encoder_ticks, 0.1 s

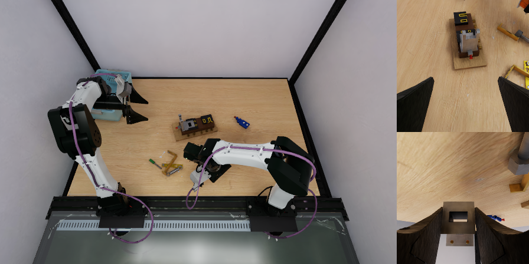R joints 64 100 62 -58 13 -66, 176 -110 64, 16 -20 -97, 77 64 0, 42. L joints 12 116 94 -85 76 106, 374 226 193, 13 -96 -24, -99 -14 2, 89. Camera -119 -3 849, 50 0 -86, 0 -100 0
2772,3187,2750,1382,2197,1300,42,2183,3371,3113,1079,2907,3259,89

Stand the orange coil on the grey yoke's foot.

2762,3171,2766,1399,2158,1276,28,2183,3371,3113,1079,2907,3259,89
